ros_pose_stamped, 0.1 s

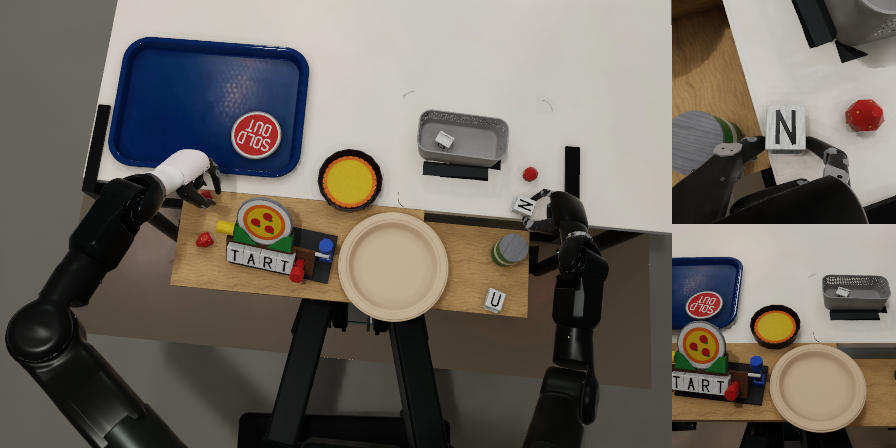R 567 -318 9, 15 47 -87, 95 -31 0, 32, tips 0 97 183, 1 145 181, -8 100 123, -30 101 120, -51 110 120. L 499 314 136, -27 -48 -83, 96 -8 -27, 20, tips 12 112 183, 12 147 184, 14 106 127, 37 110 123, 59 116 121. Camera 226 54 1233, 22 2 -98, 9 -100 0
right_pose: {position: {x: 0.5673, y: -0.3183, z: 0.0089}, orientation: {x: -0.782, y: -0.569, z: -0.206, w: 0.150}}
right_gripper: {position: 0.0323}
right_thumb: {thumb_x: -0.0004, thumb_y: 0.0975, thumb_z: 0.1831}
right_index: {index_x: 0.0008, index_y: 0.1446, index_z: 0.1805}
right_middle: {middle_x: -0.0079, middle_y: 0.1003, middle_z: 0.1234}
right_ring: {ring_x: -0.0298, ring_y: 0.1009, ring_z: 0.1201}
right_little: {little_x: -0.0513, little_y: 0.1100, little_z: 0.1200}
left_pose: {position: {x: 0.4985, y: 0.3136, z: 0.1360}, orientation: {x: 0.679, y: 0.674, z: -0.279, w: 0.080}}
left_gripper: {position: 0.0201}
left_thumb: {thumb_x: 0.0118, thumb_y: 0.1118, thumb_z: 0.1827}
left_index: {index_x: 0.0116, index_y: 0.1474, index_z: 0.1842}
left_middle: {middle_x: 0.0144, middle_y: 0.1057, middle_z: 0.1271}
left_ring: {ring_x: 0.0368, ring_y: 0.1102, ring_z: 0.1231}
left_little: {little_x: 0.0589, little_y: 0.1160, little_z: 0.1207}

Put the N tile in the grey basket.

right_pose: {position: {x: 0.5686, y: -0.3182, z: 0.0116}, orientation: {x: -0.782, y: -0.569, z: -0.206, w: 0.150}}
right_gripper: {position: 0.0195}
right_ring: {ring_x: -0.0297, ring_y: 0.1009, ring_z: 0.1200}
left_pose: {position: {x: 0.4983, y: 0.3134, z: 0.1359}, orientation: {x: 0.679, y: 0.674, z: -0.280, w: 0.080}}
left_gripper: {position: 0.0250}
left_thumb: {thumb_x: 0.0117, thumb_y: 0.1122, thumb_z: 0.1825}
left_index: {index_x: 0.0116, index_y: 0.1467, index_z: 0.1841}
left_ring: {ring_x: 0.0368, ring_y: 0.1102, ring_z: 0.1230}
